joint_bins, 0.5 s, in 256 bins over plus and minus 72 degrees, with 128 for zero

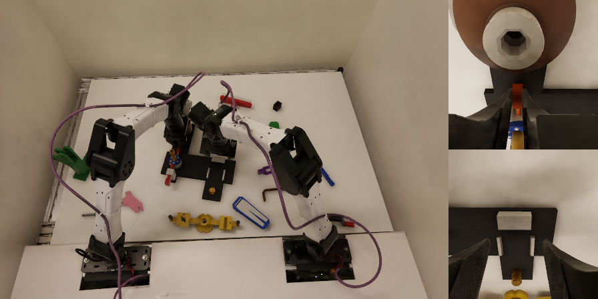R joints 44 121 99 -56 16 54, 324 -17 71, 33 -6 -94, -20 -98 -1, 63. L joints -24 126 98 -52 -1 -13, 393 130 33, 17 -6 -98, -19 -98 2, 11. Camera -169 -24 945, 51 -1 -86, -4 -100 -1

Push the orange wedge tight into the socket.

128 128 128 128 128 128 196 128 127 127 127 128 128 0
